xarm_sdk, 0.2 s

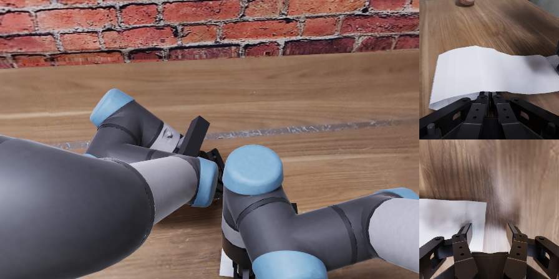R 420 -35 22, -7 1 -100, -99 14 7, 50. L 590 -41 23, -31 -72 -61, -92 39 0, 1. Camera 93 60 799, 63 -8 -77, -12 -99 0
right.set_servo_cartesian([420.2, -35.1, 21.7, 175.8, 0.0, -97.9])
right.set_gripper_position(497)
left.set_servo_cartesian([589.6, -40.8, 22.8, 179.6, -52.1, -112.9])
left.set_gripper_position(10)

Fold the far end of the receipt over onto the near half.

right.set_servo_cartesian([414.8, -34.5, 25.0, 175.9, 0.0, -98.1])
right.set_gripper_position(502)
left.set_servo_cartesian([589.6, -40.5, 22.7, 179.6, -52.1, -113.0])
left.set_gripper_position(3)
